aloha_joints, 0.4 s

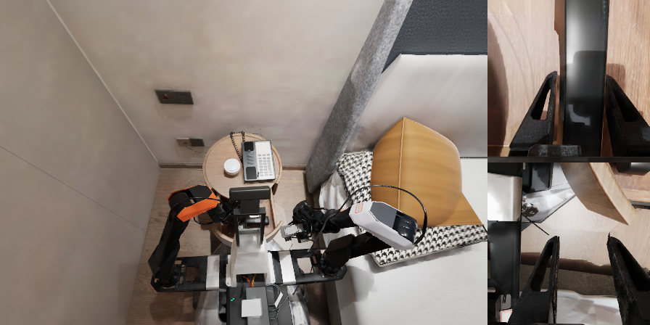R joints 52 72 -16 3 1 -49, 106 -182 154, 10 40 -91, 98 12 16, 40. L joints -56 119 -41 -25 -8 33, 178 -10 69, 2 -56 -83, -100 -3 0, 37. Camera -99 28 1119, 50 -3 -87, -6 -100 0
[-0.979, 2.079, -0.711, -0.435, -0.143, 0.583, 0.37, 0.910, 1.256, -0.275, 0.051, 0.012, -0.859, 0.39]

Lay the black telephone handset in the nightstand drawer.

[-0.962, 2.134, -0.698, -0.493, -0.155, 0.593, 0.00, 0.910, 1.256, -0.275, 0.051, 0.012, -0.859, 0.40]
